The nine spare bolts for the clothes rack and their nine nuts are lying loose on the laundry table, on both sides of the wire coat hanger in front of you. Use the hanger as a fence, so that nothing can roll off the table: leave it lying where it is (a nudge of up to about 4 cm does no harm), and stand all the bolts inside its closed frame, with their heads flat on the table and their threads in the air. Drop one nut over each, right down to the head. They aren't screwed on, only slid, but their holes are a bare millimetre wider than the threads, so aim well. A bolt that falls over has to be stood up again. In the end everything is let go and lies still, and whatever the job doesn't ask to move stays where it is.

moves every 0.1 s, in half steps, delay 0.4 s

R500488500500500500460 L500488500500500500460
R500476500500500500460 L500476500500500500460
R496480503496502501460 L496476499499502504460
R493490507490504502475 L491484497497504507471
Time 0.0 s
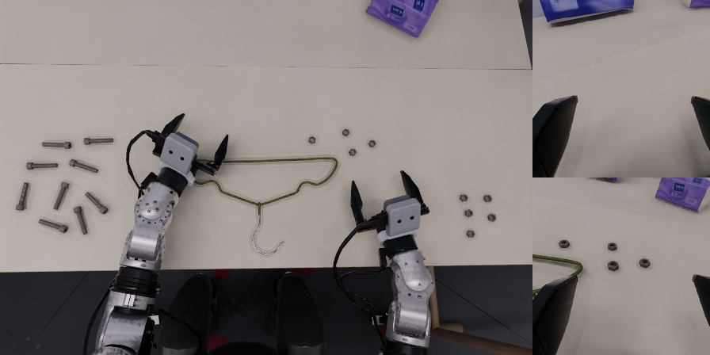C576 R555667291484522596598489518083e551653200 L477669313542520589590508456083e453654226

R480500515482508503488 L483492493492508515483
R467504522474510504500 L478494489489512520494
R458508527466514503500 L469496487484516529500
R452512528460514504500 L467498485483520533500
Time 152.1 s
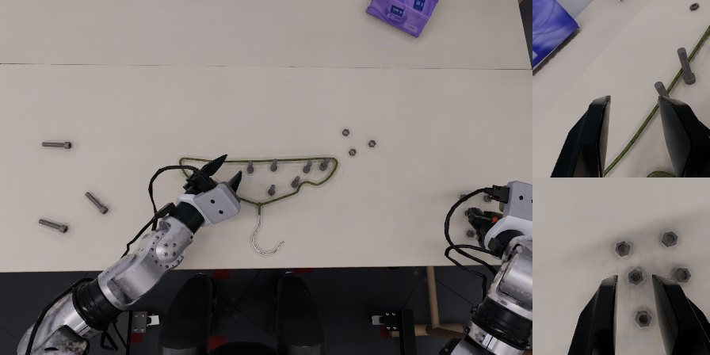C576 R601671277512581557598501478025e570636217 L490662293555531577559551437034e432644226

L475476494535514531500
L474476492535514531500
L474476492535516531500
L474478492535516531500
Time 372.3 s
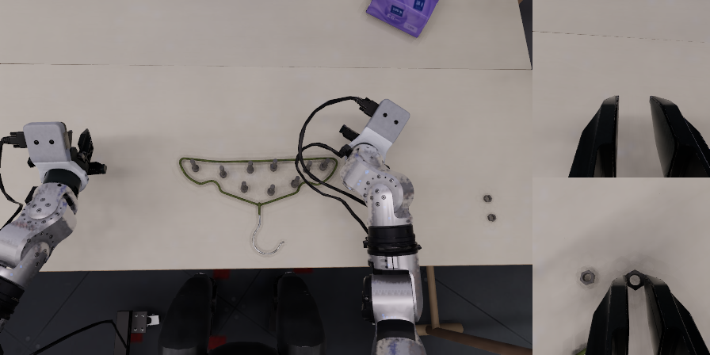C576 R553669309533576556586501448012e547636240 L427658305493548587600499509022e417621224

R427468485513454504490
R429478485513454504490
R429484485513454504490
R430490483512454502490
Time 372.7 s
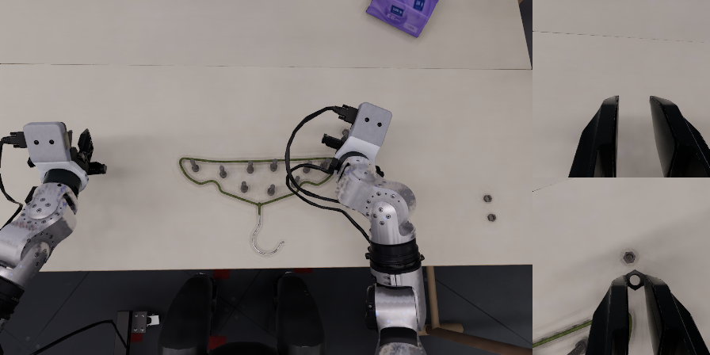C576 R542663307517572567596505471012e549639237 L427658305493548587600499509022e417621224

R430492483512456502490
R433494485512456502490
R433494485511458502490
R435492484512458502490
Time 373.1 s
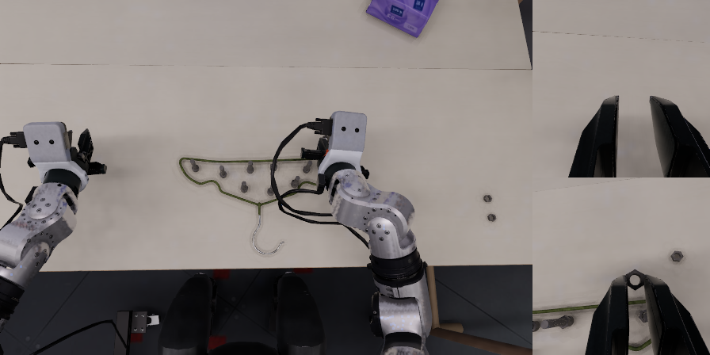C576 R529659305495567574600509499012e551639235 L427658305493548587600499509022e417621224

R435490484512458502490
R435486488515458504490
R433486488515458504490
R433490488515458504490
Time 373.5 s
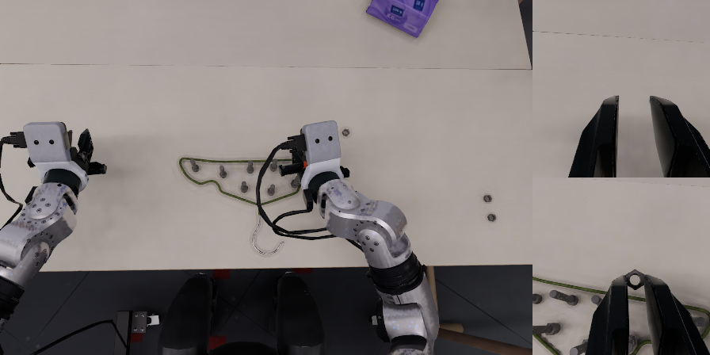C576 R517659302474562574596509526012e553639234 L427658305493548587600499509022e417621224

R435494488515456504490
R437500488515458504490
R440502489514458502490
R435502488513458504490
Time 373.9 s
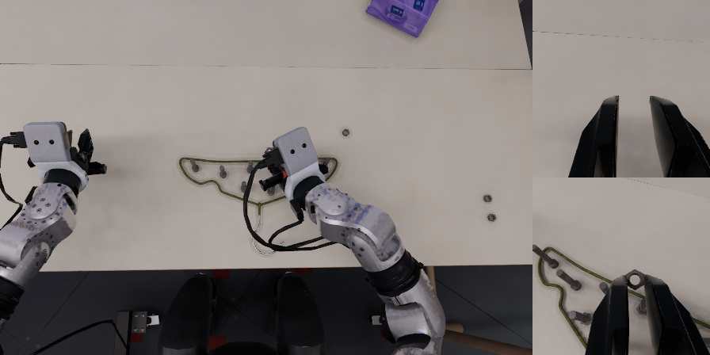C576 R505658299454557568586509551012e554638235 L427658305493548587600499509022e417621224

R440500491513462504490
R461500494509474503490
R471502499509480503490
R473502498509482503490
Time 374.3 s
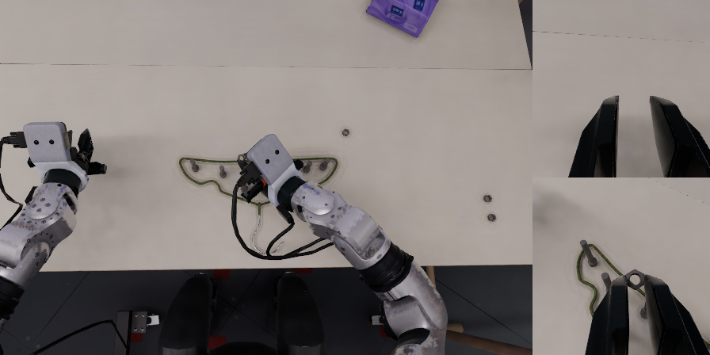C576 R493658296436551557568506573012e553636237 L427658305493548587600499509022e417621224

R474502502509484503490
R480504503507488503490
R486504504507492503490
R491504506504494501490
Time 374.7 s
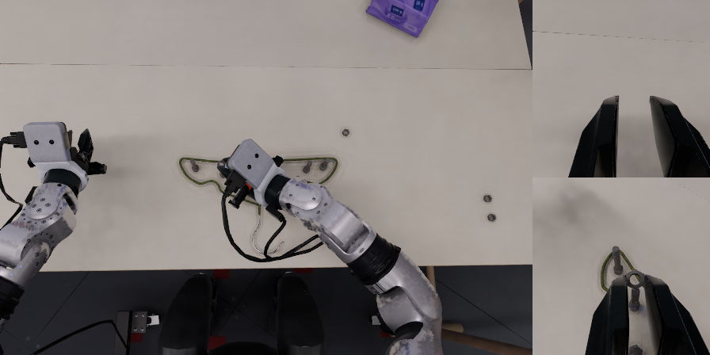C576 R485660293426549546554504584012e551635239 L427658305493548587600499509022e417621224

R491502508
R492502511
R490500514
R492498513
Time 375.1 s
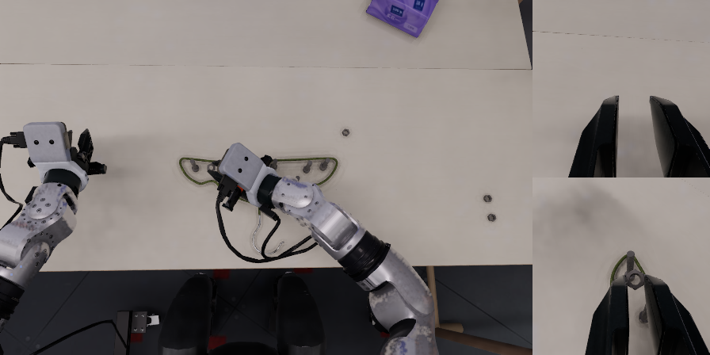C576 R481662292422547541547502588012e549635240 L427658305493548587600499509022e417621224

R498496511
R499492508
R499490508
R499490508
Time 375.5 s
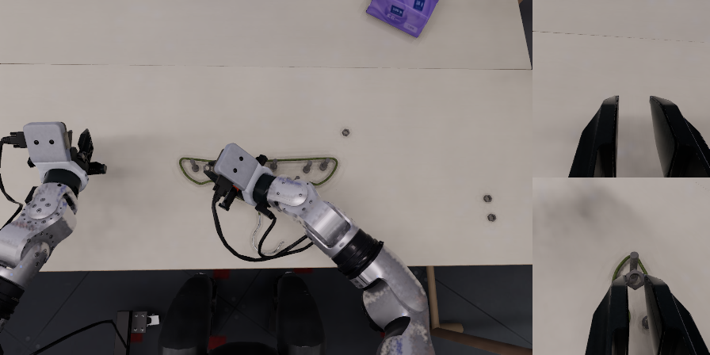C576 R479664293422547540546502589012e547636240 L427658305493548587600499509022e417621224

R499490508
R499490506
R499490506
R501490506
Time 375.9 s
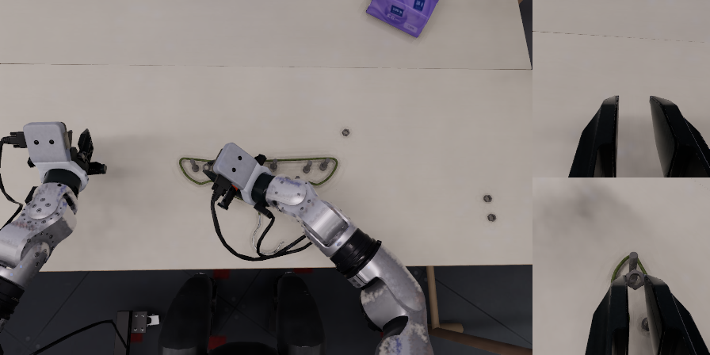C576 R479664293422547540546502589012e546636241 L427658305493548587600499509022e417621224

R501492506
R501492506
R501492506
R501492506
R501492506
R501492506
R501492506
R501492506
R501492506
R501496504
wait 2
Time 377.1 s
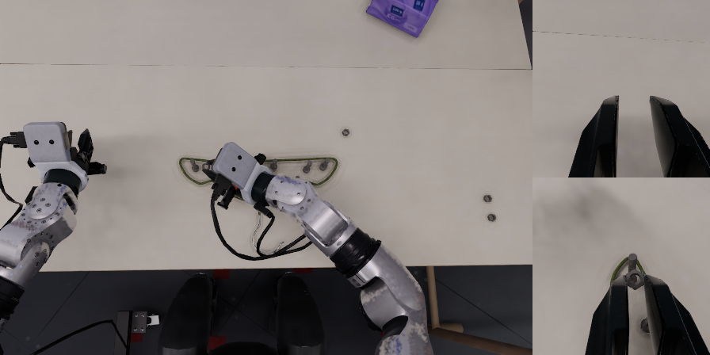C576 R479664294421547540546501589012e546636241 L427658305493548587600499509022e417621224

R490502504
R483504507
R479506507
R483508507
R486512504
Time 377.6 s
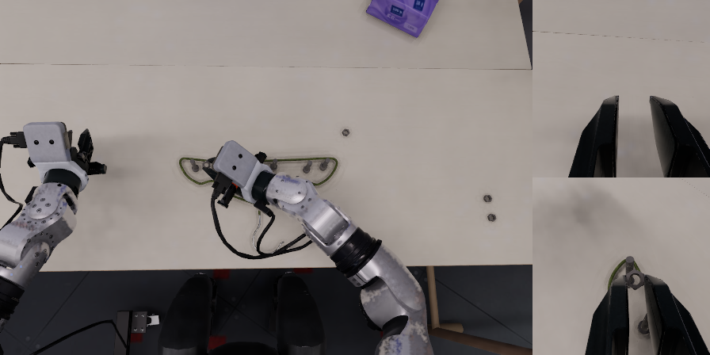C576 R479663294422546541547501588012e546635241 L427658305493548587600499509022e417621224

R489512506
R490510504
R492510503
R492510501
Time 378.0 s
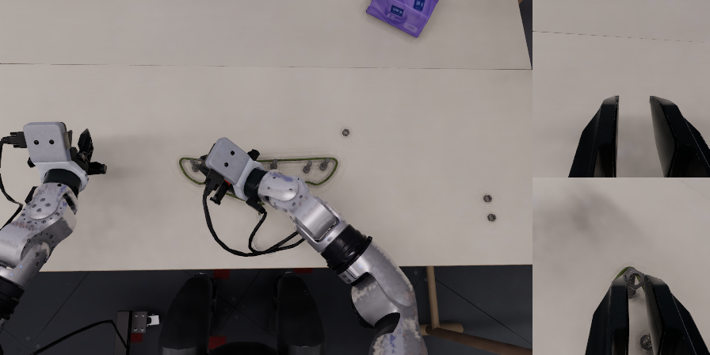C576 R476664296421546541547501588012e543635242 L427658305493548587600499509022e417621224

R494506501
R498504498
R497502496
R497502496
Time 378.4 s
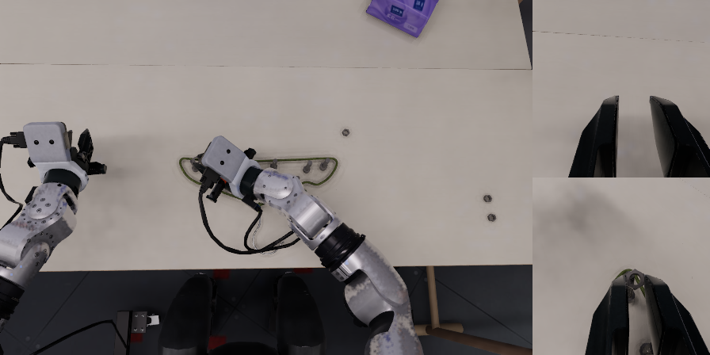C576 R475665297422546542548501588012e540635242 L427658305493548587600499509022e417621224

R497502496
R497502496
R497502496
hold
R496504501
R492506503
R493508505
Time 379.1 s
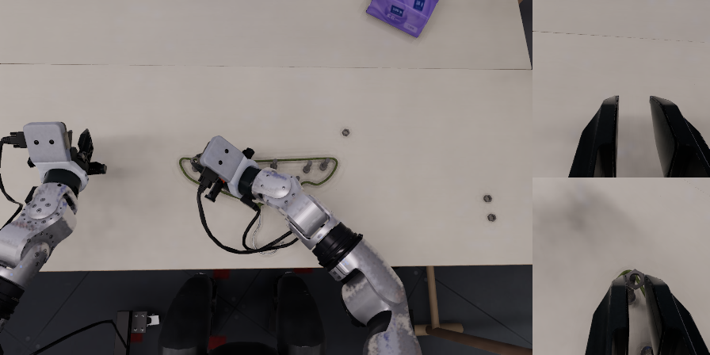C576 R474666297422546542547501588012e540635242 L427658305493548587600499509022e417621224

R495510505
R498508502499500496490
R500508500496500490490
R502508500491500483490
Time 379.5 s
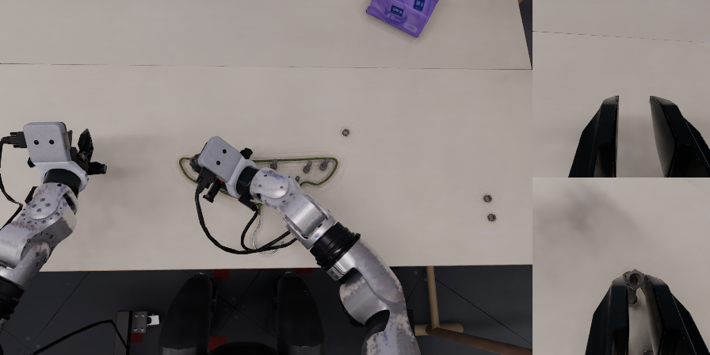C576 R473666297422546541547501588012e539635243 L427658305493548587600499509022e417621224

R504508497486500478490
R503510495484502474490
R505512495481502471490
R505514495479502469490
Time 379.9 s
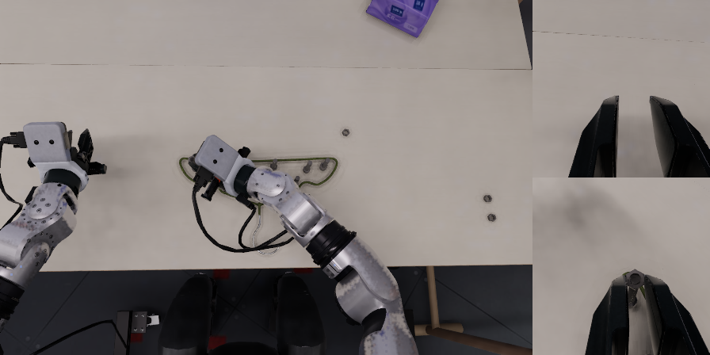C576 R473667298423549541547500588012e537634244 L427658305493548587600499509022e417621224

R508516497478504465490
R508516497484504476490
R510516496490504487490
R510512498493502497490
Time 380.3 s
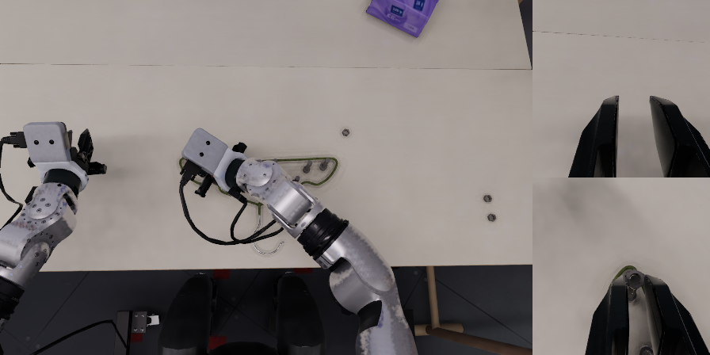C576 R472667298431563537546498589012e534629247 L427658305493548587600499509022e417621224

R506506499
R504504499
hold
hold
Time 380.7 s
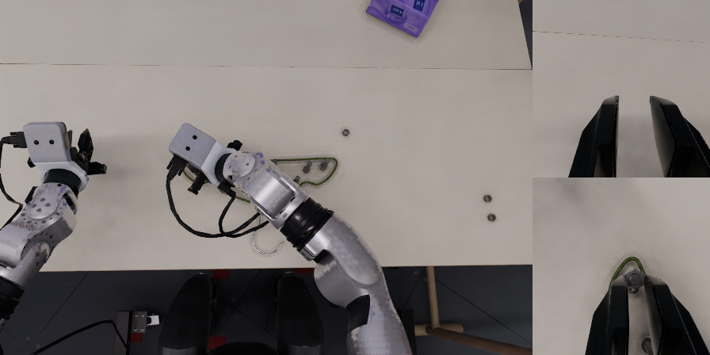C576 R472668297440573532546499589012e528625249 L427658305493548587600499509022e417621224

R502502500498502500514
R502502500498502500514
R502502500500502500511
hold
hold
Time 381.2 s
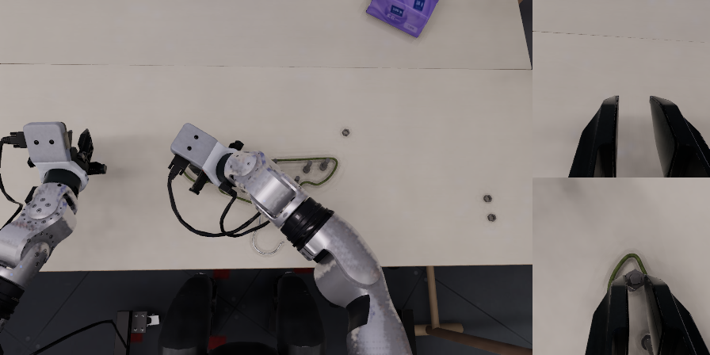C576 R472669297440573532546500589013e528624249 L427658305493548587600499509022e417621224

R504504499
R504504499
R502480498
R502456498
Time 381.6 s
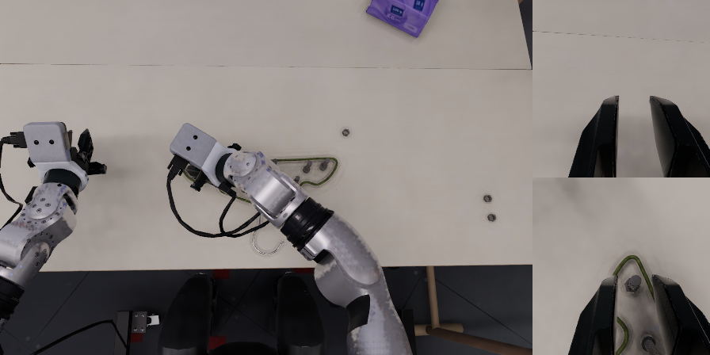C576 R472668297440573532546499589025e528624249 L427658305493548587600499509022e417621224

R510456498498502500500
R514470498498504500500
R532484497498510500500
R542484495498514502500
R558486493496520503500
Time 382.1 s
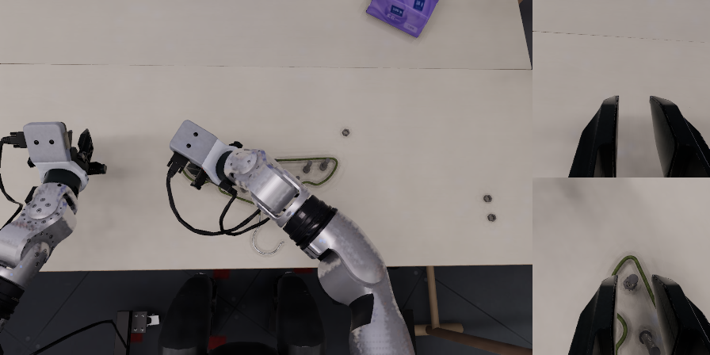C576 R473665297440574532547499588025e530623250 L427658305493548587600499509022e417621224

R561484490496522503500
R567484491498524502500
R569484491498522502500
R569486491500522502500
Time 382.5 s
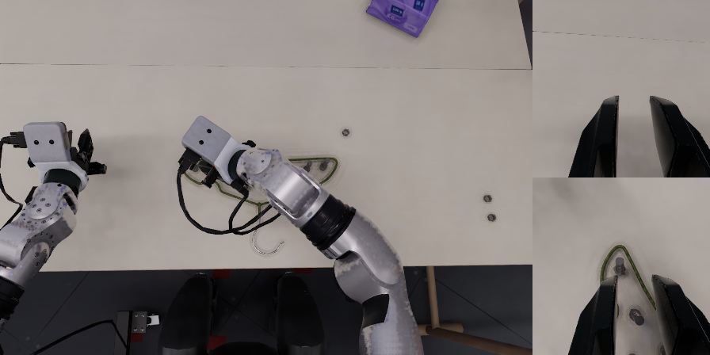C576 R479662297443574536552499585025e536623249 L427658305493548587600499509022e417621224

R570490493500524502500
R570492493500524502500
R572490494500524502500
R574490494498524502500
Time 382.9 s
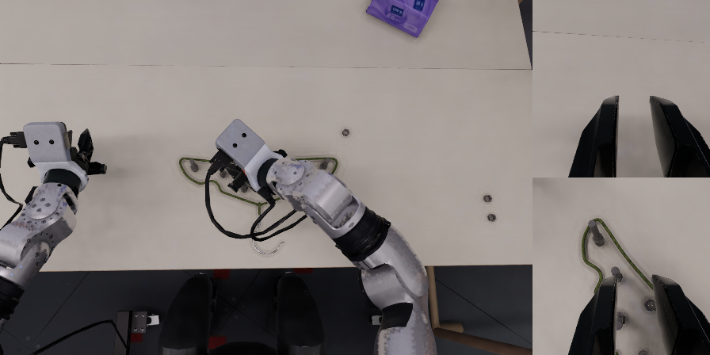C576 R492660296449575542564500577025e545627246 L427658305493548587600499509022e417621224

R574492494498524502500
R574494494498524502500
R574496494500524500500
R574496494500524500500e544496469
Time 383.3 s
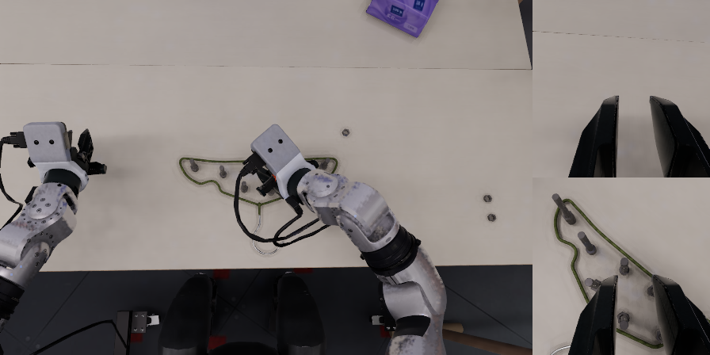C576 R505660294455575549574500567025e552631242 L427658305493548587600499509022e417621224

R576496494500524502500e546490468
R574502494499524504500
R567506491499522504500
R574504496500524502500
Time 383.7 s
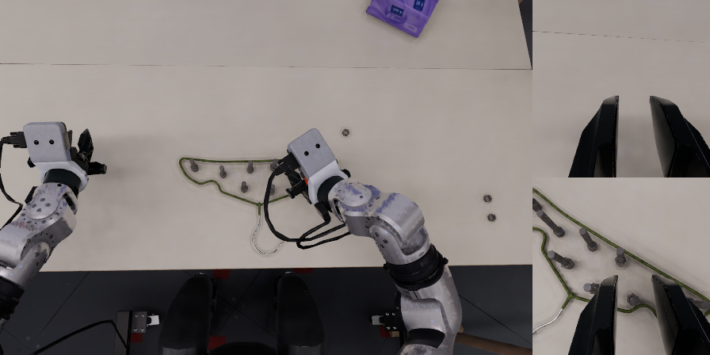C576 R518659293463575555583500556025e558632237 L427658305493548587600499509022e417621224

R576504496502526502500
R576504496500526502500
R577504498500526502500e529490465
R579504497500526502500
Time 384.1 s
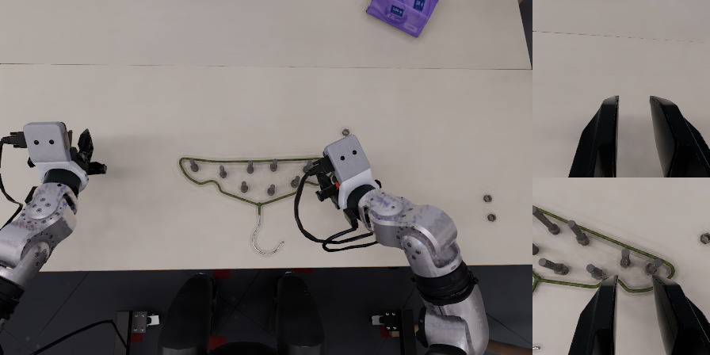C576 R531660292471576559590500543025e565631231 L427658305493548587600499509022e417621224

R580508495500526502500
R576510494500526502500
R583506497502528500500
R585506497502528500500
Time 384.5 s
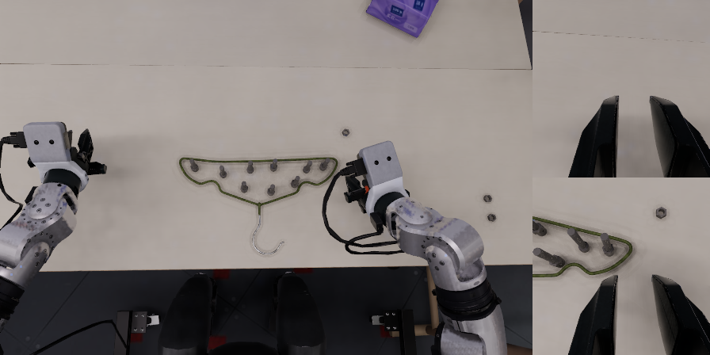C576 R544662291481576562595500530025e569631225 L427658305493548587600499509022e417621224

R588506496502528500500
R588506496502528500500
R590506496500528498500
R590506494500528498500
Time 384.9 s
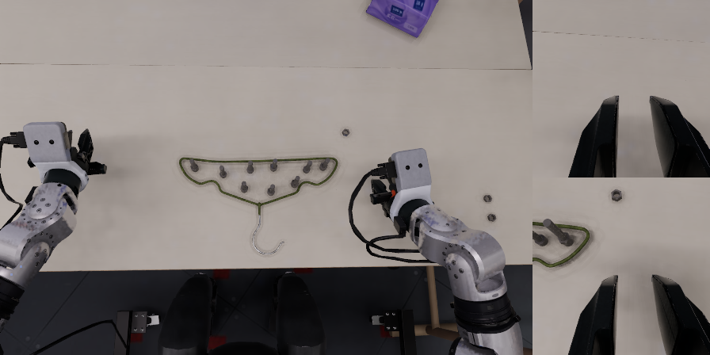C576 R556664289489576564599501516025e573630220 L427658305493548587600499509022e417621224

R592506491500528498500
R591508489500528498500
R594506491500528498500
R593508489499528496500
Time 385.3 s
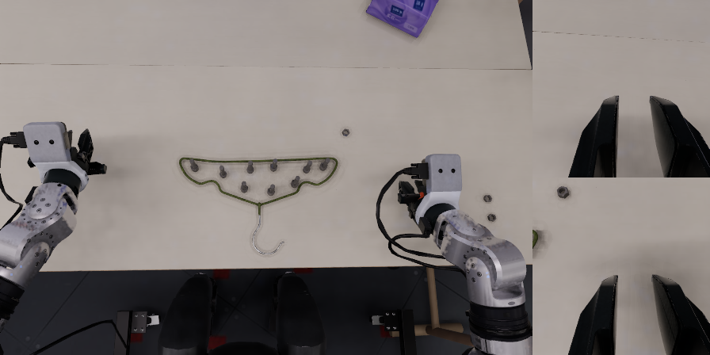C576 R569665288497576565600502502025e575628216 L427658305493548587600499509022e417621224

R595508487499528496500
R591504489501528496500
R593504489501528496500
R565502491499520496500
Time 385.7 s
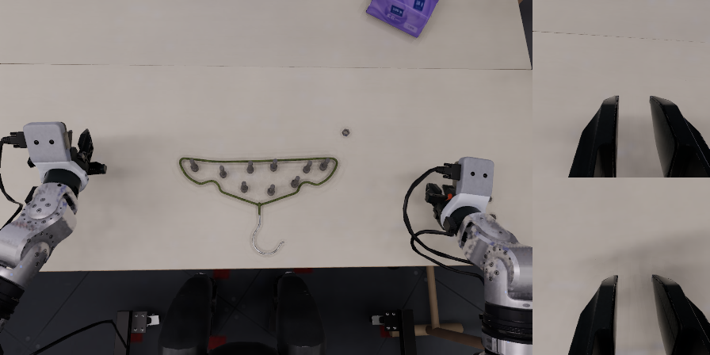C576 R582667287507577564599502487025e575627215 L427658305493548587600499509022e417621224

R561504490497518496500
R557504489497516496500
R561506486497518496500
R544506487497512496500
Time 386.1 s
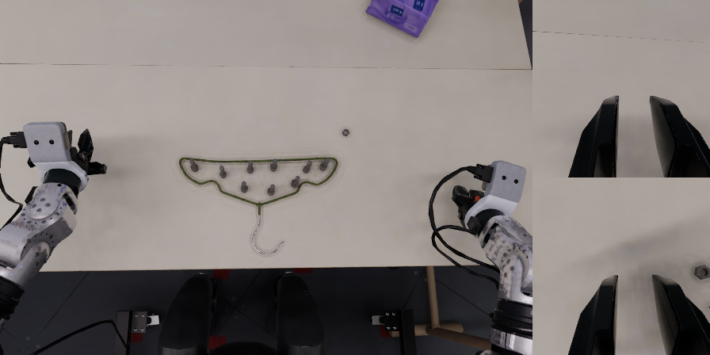C576 R595669286516577562596502473025e576626216 L427658305493548587600499509022e417621224

R539504488499510496500
R535504490500510498500
R535504490500510498500
R531504491498508498500
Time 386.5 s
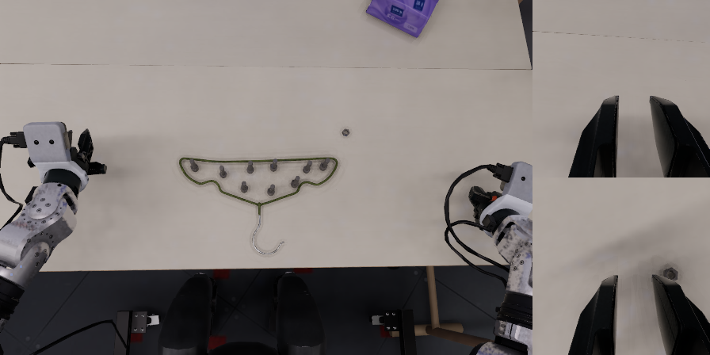C576 R603669285521577560594501465025e576625218 L427658305493548587600499509022e417621224

R527506490497508496500
R527506490497508496500
R527508490497506496500
R525506490497506496500
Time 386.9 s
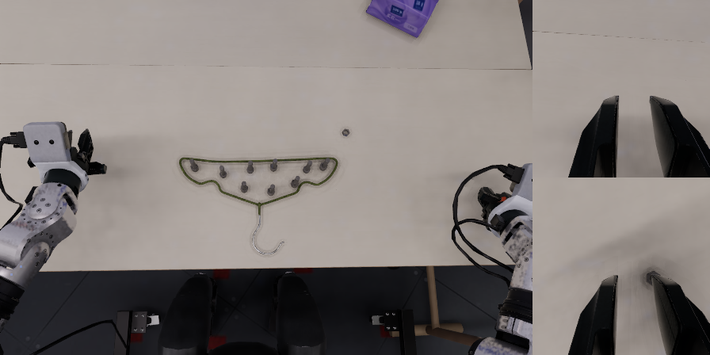C576 R607670285524577560592502461025e575624220 L427658305493548587600499509022e417621224

R519504491
R513502492
R511500492
R511500492
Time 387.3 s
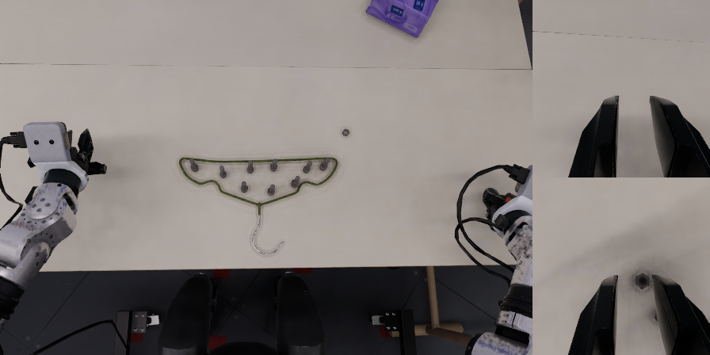C576 R610671285526577559591501458025e575624221 L427658305493548587600499509022e417621224

R511500492
R511500492
R509500492
R509500492
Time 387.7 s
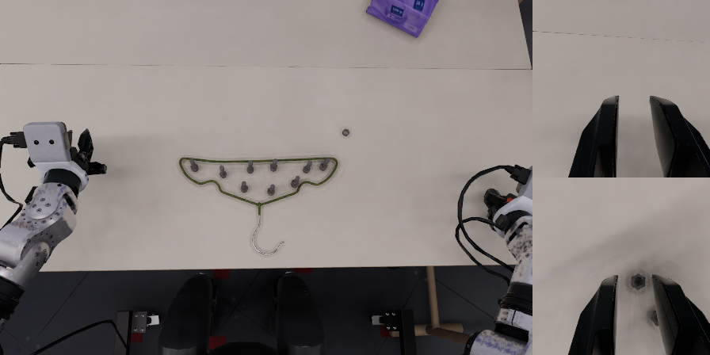C576 R611671284527577558590501457025e575624222 L427658305493548587600499509022e417621224

R507500493
R507500493
R507500495
R509500492
R509500492
R507498495
R507498495
R507498495
R507498495
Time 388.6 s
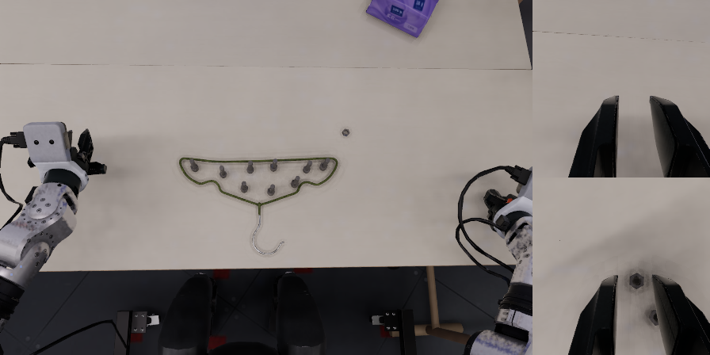C576 R611672284527577558590501457025e575624222 L427658305493548587600499509022e417621224

R507498495
R507498495
R507498495
R507498495
R507500495
R505500495
R503500495
R504500497
R502500498
R502516498500504500500
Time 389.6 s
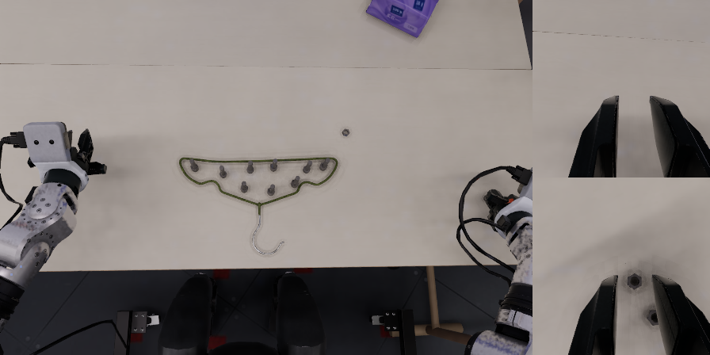C576 R611671284527577558590500457025e575624222 L427658305493548587600499509022e417621224

R502524498500506500500
R504530497500508500500
R503526495
R503524495
R502520498
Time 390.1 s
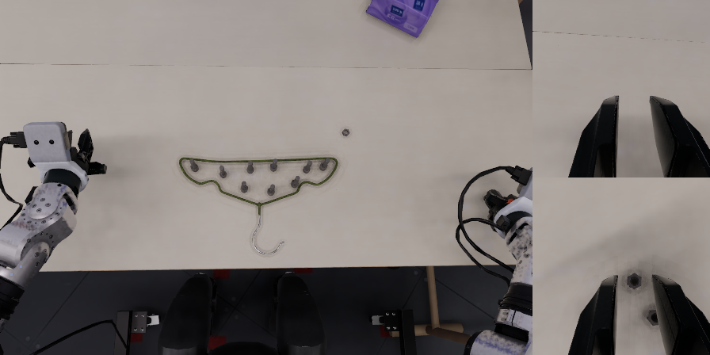C576 R611672284528577558590500456025e574624222 L427658305493548587600499509022e417621224

R501518496
R500516500
R500516500
R500514500
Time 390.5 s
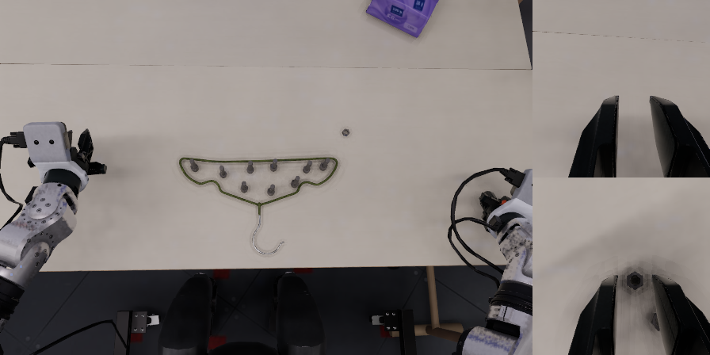C576 R612676284530577557589500453025e573626223 L427658305493548587600499509022e417621224

R500508500
R500504500
R498504500
R498504500
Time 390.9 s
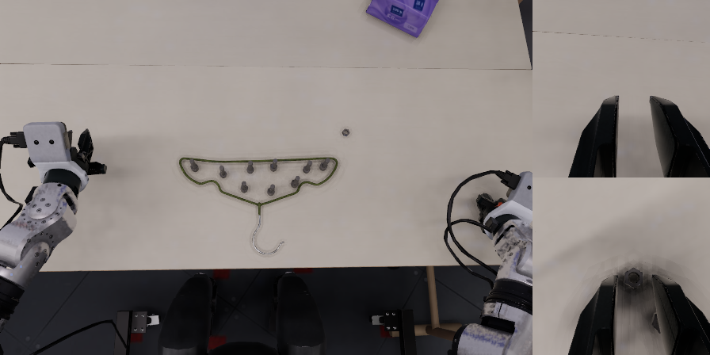C576 R612679283530577557588500453025e572627224 L427658305493548587600499509022e417621224

R498504500
R496504501
R496504501
R496504501
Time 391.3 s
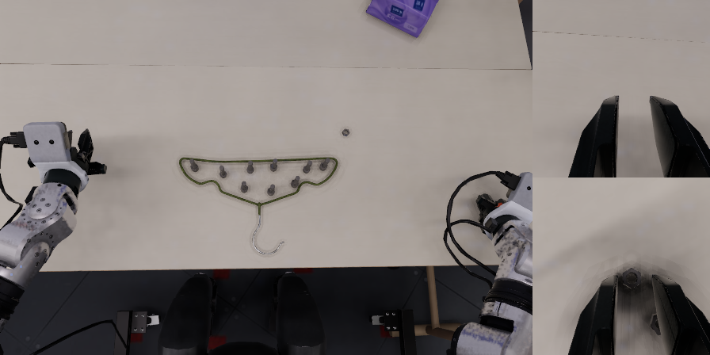C576 R612679283530577557588500453025e572627224 L427658305493548587600499509022e417621224

R496504501
R496504499
R496504499
R496504501
R498504498
R497504496
R498504498
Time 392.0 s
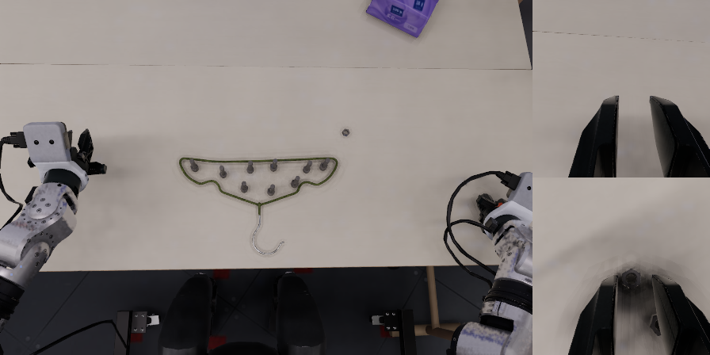C576 R612679284530576557588500453025e572627224 L427658305493548587600499509022e417621224

R498504498
R500504498
R498504498
R498504498
